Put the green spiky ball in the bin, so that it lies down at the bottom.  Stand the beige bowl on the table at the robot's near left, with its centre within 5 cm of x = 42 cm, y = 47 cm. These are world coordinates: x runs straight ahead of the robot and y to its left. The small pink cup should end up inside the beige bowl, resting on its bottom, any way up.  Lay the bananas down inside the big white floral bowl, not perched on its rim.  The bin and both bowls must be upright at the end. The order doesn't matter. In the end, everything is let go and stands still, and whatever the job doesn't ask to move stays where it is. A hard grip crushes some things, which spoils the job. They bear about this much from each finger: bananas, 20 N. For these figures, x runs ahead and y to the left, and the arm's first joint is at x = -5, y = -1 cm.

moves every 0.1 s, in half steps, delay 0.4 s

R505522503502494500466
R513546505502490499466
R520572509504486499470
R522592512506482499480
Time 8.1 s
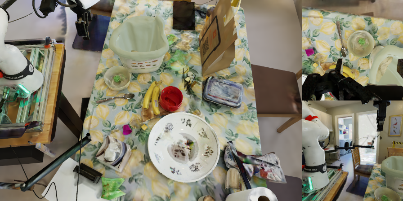C563 R443662407496600502498498600088e326579397

R521594513506482499489
R521596513507484498500
R521594515507486498500
R521594515509486498500
R521594515509484498500
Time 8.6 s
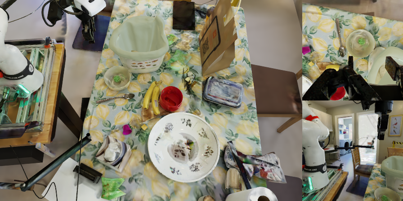C563 R445671408496600502492498600056e330578397

R521596513511480498500
R521596513511478498500
R521596513509478498500
R521598513509478498500
R521596513509478498500
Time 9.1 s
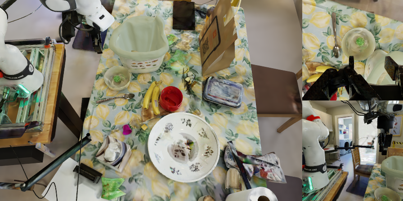C563 R449689409496600504483495598055e340576397

R522596512509478498500
R522598510509480498500
R522596510507480498500
R522598510507480498500
R524598510507482498500
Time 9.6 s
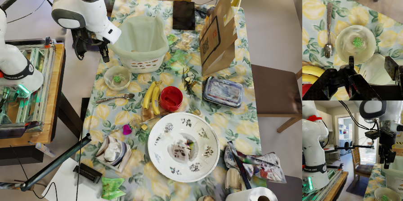C563 R452706411496600508470491595055e355575398

R525592508505484497500
R526568504505488497500
R526558504503488497500
R525546506503490497500
R525540508503490497500
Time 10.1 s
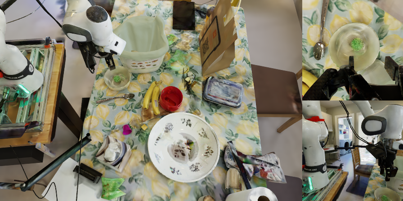C563 R454724413496599512459488590055e371578401

R520536509503492497500
R520532509503494497500
R517526506503494497500
R517524506502496499500
R517520504502496499500
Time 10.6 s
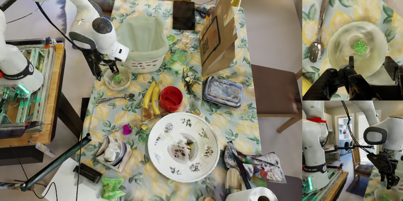C563 R456735413495599513453486587055e383582403

R518520502
R516518502503496497500
R514512501
R512506501
R512502501
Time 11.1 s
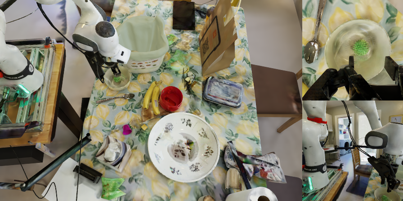C563 R457740414494599513451486586055e388584404

R512500501
R510500500
R506500499
hold
hold
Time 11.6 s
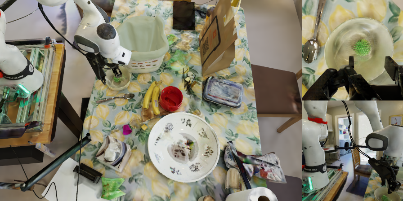C563 R458742414495599514450485585055e390585405

hold
hold
R497526503
R494554507
R493582511
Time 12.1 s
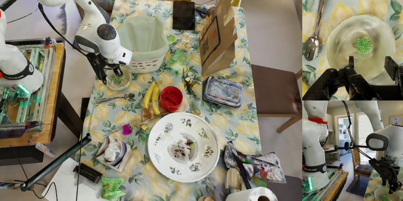C563 R459742414496599514449485585055e391586404

R493600511
R498586508
R500584508
R504582509
R506558508
R505536503
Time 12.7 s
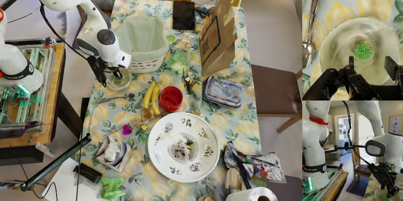C563 R457751416496599514449486585055e398591405

R508516502
R508502500
R506496499500500498460
R502494500500500500460
R500496500500500500460
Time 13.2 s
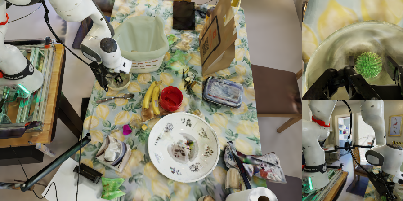C563 R457764417495599514449485585055e408599405

R498496500500500500460
R498496500500500500464
R498496500500500500464
R498496500500500500464
R498496500
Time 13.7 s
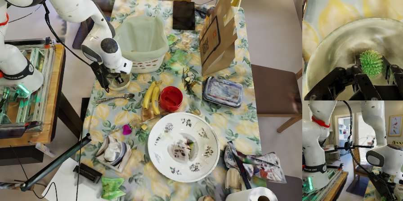C563 R458764417496599514449485585035e409600405

R498496500
R498496500
R498496500
R499470496
R500444492
R500402484
R499368477
R503348470
R507338465
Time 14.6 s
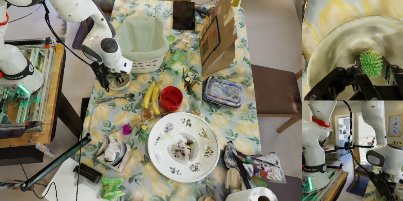C563 R458763417496599514449486585035e407598405

R517340463
R525348465497504503490
R539356485495510505490
R554364507491518504490
R567378537489526503490
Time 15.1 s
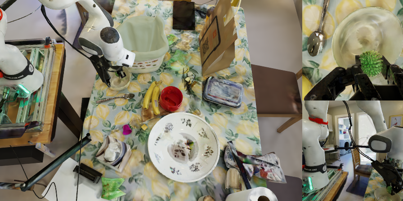C563 R463740412497599515448485584035e392587403

R575390557486532505490
R568416568486532505490
R562438569485530504490
R554456565485528504490
R541478545486522505490
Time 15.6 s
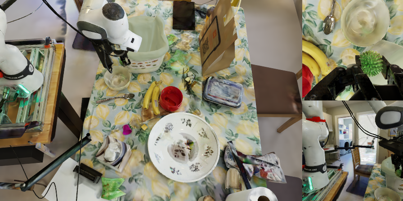C563 R473713413499599514455487588035e377579401

R542488547488522505490
R544492554488524507490
R549492561486524507490
R544496554486520505490
R540500549486518505490
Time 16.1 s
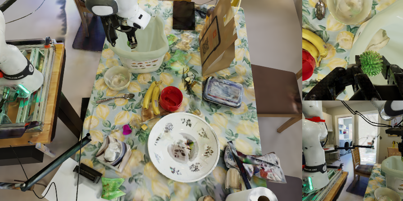C563 R482699426501600510469491595035e376579403

R536506540488516505490
R533506535489516503490
R530508528489514503490
R525508523489512503490
R522510518489510503490
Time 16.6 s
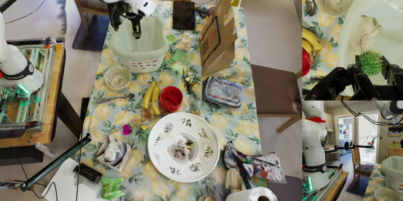C563 R487696437501600506480494598035e380581406

R521510515491510504490
R519510515491510504490
R519510513491508504490
R518510513489508503490
R517510508489508503490
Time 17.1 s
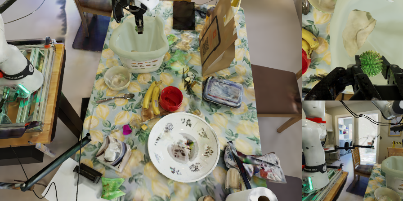C563 R491695443501600505485496599035e383582409

R514512503491506504490
R513512499491506502490
R511514497491504502490
R509514496491504502490
R509514496491504502490
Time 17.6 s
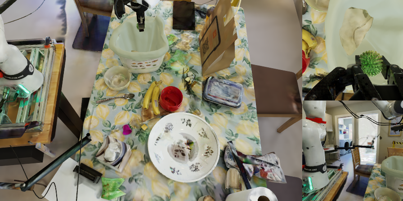C563 R492694446501600504488496599035e384583410

R509512498493504502490
R506508499
R504504499
hold
hold
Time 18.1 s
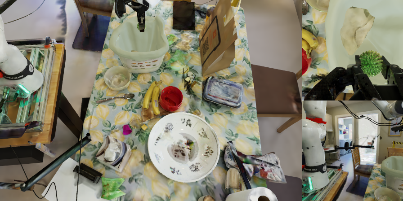C563 R493695446500600501489499599035e386584410

R499496498
R497498497
R497498497
R497498497
R496498499
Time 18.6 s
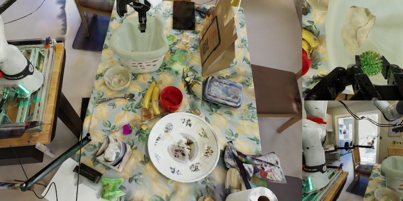C563 R494696446500600500490500600035e387585411

R496498499
R496498499
R496498499
R496498499
R496498499
R496498499
R496498499
R496500499
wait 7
R503526503500498502490
R503552503497498505490
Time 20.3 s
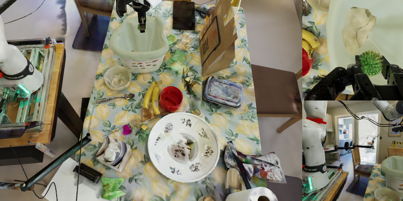C563 R493696446499600500490500600035e387585411

R507582504496498507490
R513602505494496509490
R519614507494496509490
R523590508495496505490
R529586509495496505490
R531586510495498505490
R533596510495498505490
R533582510
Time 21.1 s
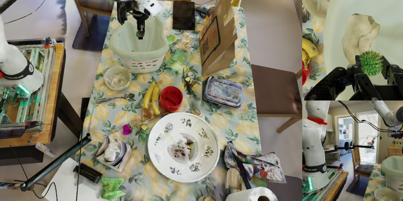C563 R490709445493600497489502599035e392588413

R531588510
R531594510
R529602507
R527586507
R527590507
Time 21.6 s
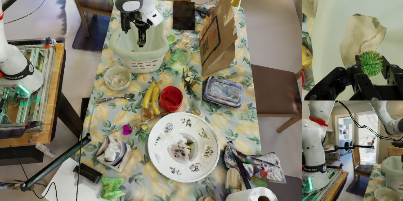C563 R491723446489599494488505599035e401594417

R527592509
R527602509
R525584508
R525586508
R525588508
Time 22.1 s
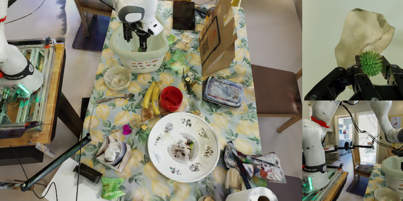C563 R491738446489599494488505599035e407601419

R525568508
R523548508
R523530508500500498517
R521516507500500498517
R519514507500500498517
